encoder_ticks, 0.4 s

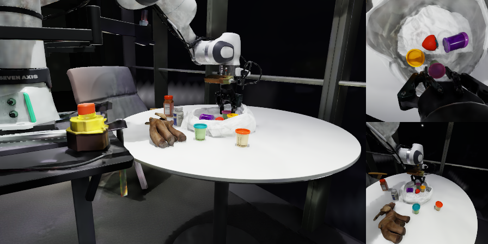R joints 8 68 2 -61 -4 130 -5, 747 131 48, -1 -1 -100, -28 96 -1, 56. Camera 95 -754 296, 42 87 -26, 90 -43 0
2143,2824,2076,1356,1999,3525,1995,56

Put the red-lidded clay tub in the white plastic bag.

2130,2727,2081,1265,2006,3526,1987,66
